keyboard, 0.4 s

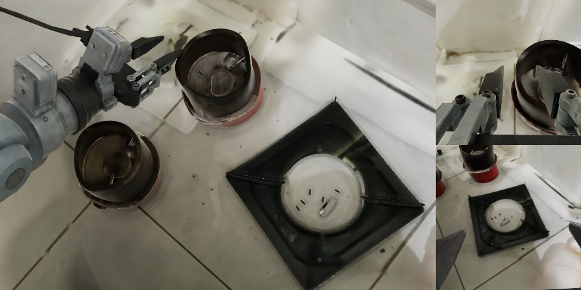R 99 606 43, -25 64 72, 94 0 33, 101. L -182 699 364, 54 53 66, 77 1 -64, 33. Camera 861, -15 94 29, 99 16 0

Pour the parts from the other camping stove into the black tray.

L> d9 f4 w7 q1
